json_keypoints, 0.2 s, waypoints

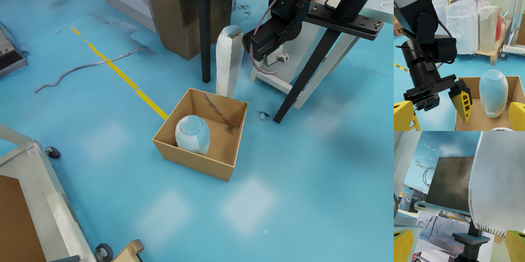R -128 -82 513, 53 62 -57, -84 48 -25, 81. L -101 -21 650, -89 -41 -21, -40 91 -11, 81. Camera -707 -315 870, 34 37 -87, 65 -76 -7
{"right": {"points": [-190.9, -156.9, 582.3, -85.2, -106.2, 525.8, -169.9, -57.7, 500.7]}, "left": {"points": [5.6, 29.0, 674.7, -120.8, 25.2, 644.1, -80.6, -66.5, 655.4]}}

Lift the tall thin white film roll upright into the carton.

{"right": {"points": [-206.6, -153.5, 579.5, -98.3, -104.7, 520.0, -194.7, -46.9, 501.1]}, "left": {"points": [9.6, 48.3, 655.1, -120.1, 48.0, 626.4, -71.4, -54.8, 633.4]}}
